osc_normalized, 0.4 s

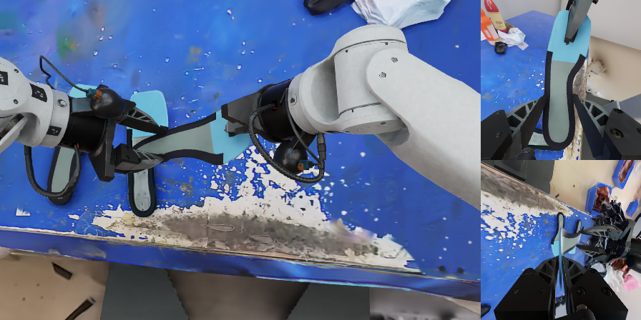R 374 22 249, 7 60 -79, -22 79 58, 4. L 363 126 205, 8 -73 -67, -96 -24 15, 49. Camera 110 -10 927, 31 2 -95, 6 -100 0

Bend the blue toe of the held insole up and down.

[-0.002, -0.009, 0.020, 0.307, 0.036, -0.005, 1.00, -0.001, 0.003, -0.023, -0.322, -0.033, -0.003, 0.85]
